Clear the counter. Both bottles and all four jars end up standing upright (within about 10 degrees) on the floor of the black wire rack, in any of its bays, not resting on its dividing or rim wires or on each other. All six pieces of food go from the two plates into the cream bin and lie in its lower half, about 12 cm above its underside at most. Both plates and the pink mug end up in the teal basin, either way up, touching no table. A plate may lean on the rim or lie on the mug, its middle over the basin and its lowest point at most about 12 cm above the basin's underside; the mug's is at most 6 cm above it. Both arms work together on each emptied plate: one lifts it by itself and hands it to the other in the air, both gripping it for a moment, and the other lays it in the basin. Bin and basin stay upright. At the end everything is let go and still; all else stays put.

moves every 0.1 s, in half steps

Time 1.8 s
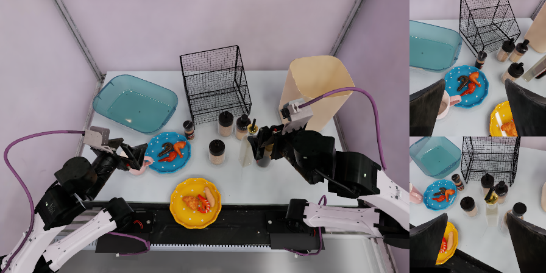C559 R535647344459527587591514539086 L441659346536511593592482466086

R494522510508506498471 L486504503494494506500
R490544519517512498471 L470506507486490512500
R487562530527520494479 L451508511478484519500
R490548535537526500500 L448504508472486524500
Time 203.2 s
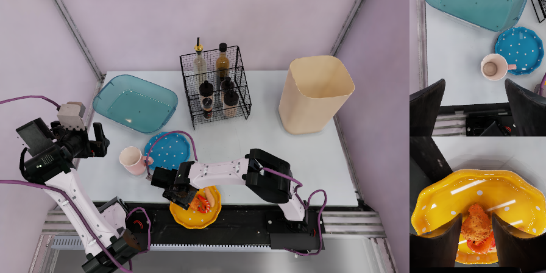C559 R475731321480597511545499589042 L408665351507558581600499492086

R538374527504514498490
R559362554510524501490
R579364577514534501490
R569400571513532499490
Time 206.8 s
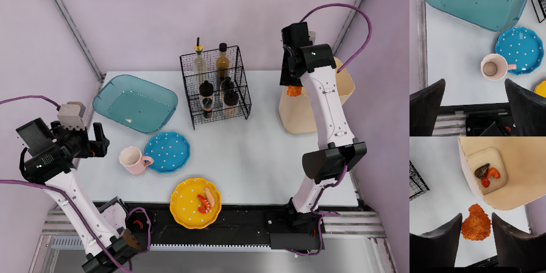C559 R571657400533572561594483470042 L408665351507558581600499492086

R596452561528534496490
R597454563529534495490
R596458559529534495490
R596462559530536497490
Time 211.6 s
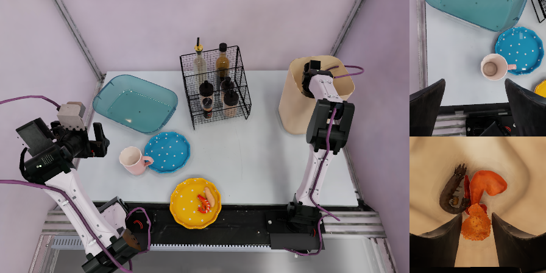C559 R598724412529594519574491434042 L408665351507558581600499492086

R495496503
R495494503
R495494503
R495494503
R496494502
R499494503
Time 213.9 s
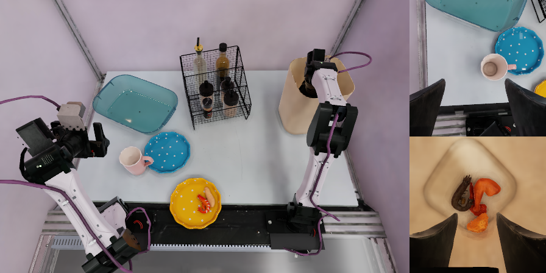C559 R601707417537587532573494432055 L408665351507558581600499492086

R514350513530494472500
R514340513531494469500
R513322511534494467500
R513308507536494466500
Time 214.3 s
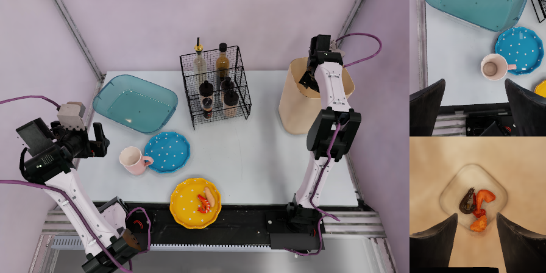C559 R602688420546577545573496432055 L408665351507558581600499492086

R511354499526496472500
R511360494524496473500
R505364488520496475507
R499346487521496472507
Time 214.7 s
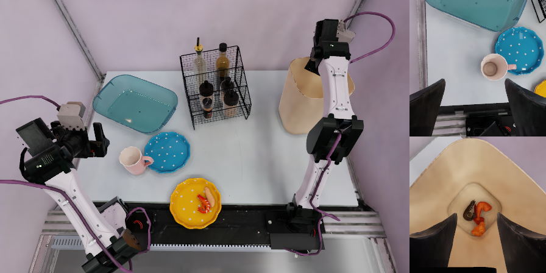C559 R603667421553565555574497432059 L408665351507558581600499492086

R477362471517494477505
R459402454506492483500
R464464456491492489500
R458484445487492493500
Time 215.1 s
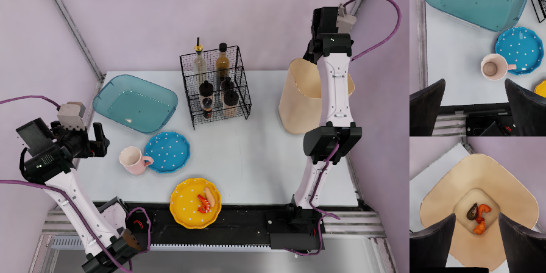C559 R597654418554559560576496435061 L408665351507558581600499492086

R455480438491492496500
R442476427495490498500
R431480421494488501500
R431488421495490503500
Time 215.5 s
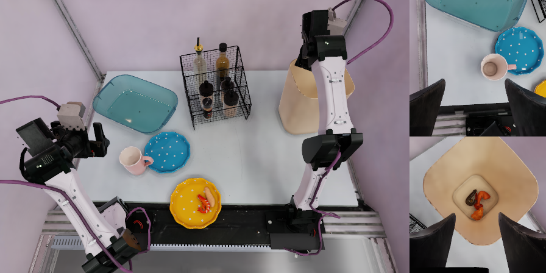C559 R587652409550562560580493441061 L408665351507558581600499492086

R435500428493492504500
R436516430491492505500
R435522433489492506500
R437524432490494508500
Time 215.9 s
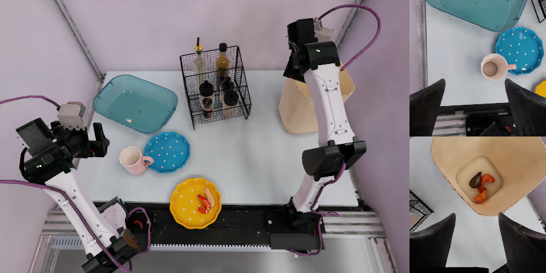C559 R576655400544567559584492447061 L408665351507558581600499492086

R438522434493494508500
R438526434493494508500
R438530434493492508500
R439532435493492508500
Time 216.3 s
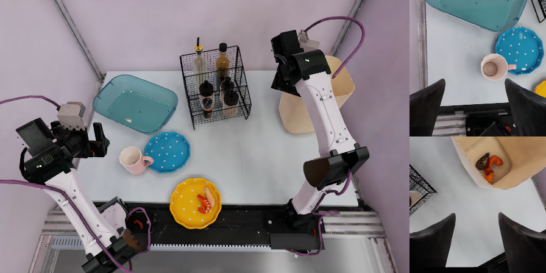C559 R565659391538572558587492452061 L408665351507558581600499492086

R440536437491492509500
R440538437491494509500
R438542438491494512500
R438546438490492510500
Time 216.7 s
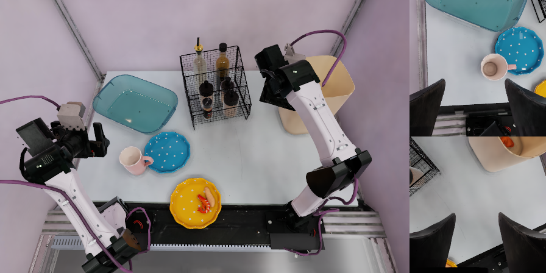C559 R555664382533576556590493457061 L408665351507558581600499492086

R438546438491492512500
R437546436491492512500
R437548436489494513500
R439548435488494511500
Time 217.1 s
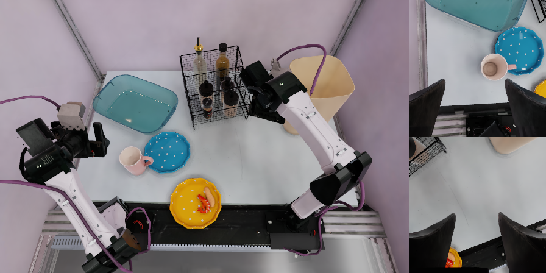C559 R545671373527579554592494462061 L408665351507558581600499492086

R440550437488494511500
R441552434487494509500
R443552433487494509500
R444552432487496509500
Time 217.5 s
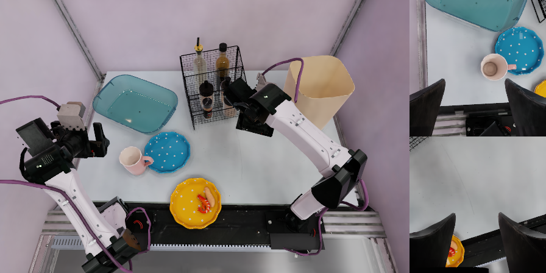C559 R535678365522583551594495467061 L408665351507558581600499492086

R444552432487496509500
R446552431487498509500
R444552432486498508500
R445554434486498508500
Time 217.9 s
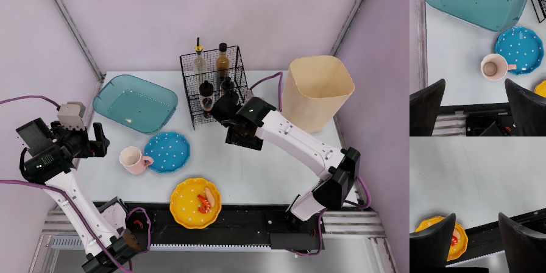C559 R526684355518586547596496471061 L408665351507558581600499492086

R445556434485498506500
R445562434482498505500
R442566436481498503500
R440568437481498503500
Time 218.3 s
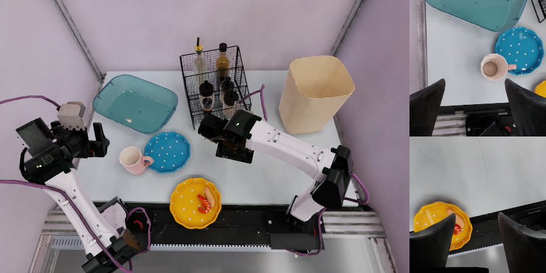C559 R518691346514589543597497474061 L408665351507558581600499492086

R439566435484498504500
R441566434484498504500
R441564434484500504500
R441564434484500504500
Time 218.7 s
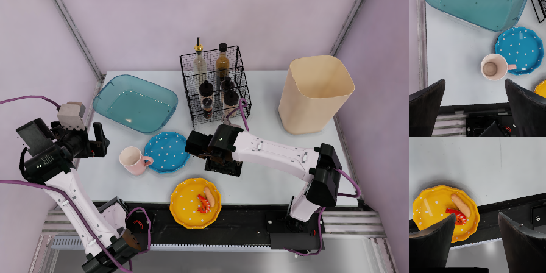C559 R508698337512592538597497477061 L408665351507558581600499492086

R443566433483500502500
R444564432483500502500
R446564431483500502500
R465550449488500502500
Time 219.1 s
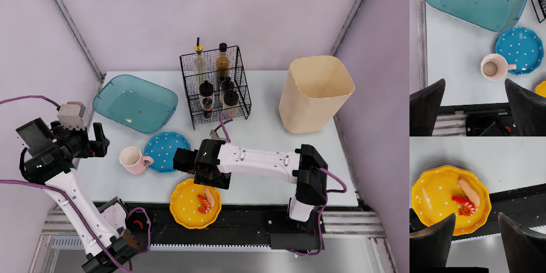C559 R499705328509594533598497479061 L408665351507558581600499492086

R469544453488500502500
R475540459489502501500
R474542457488500500500
R480540463490500499500
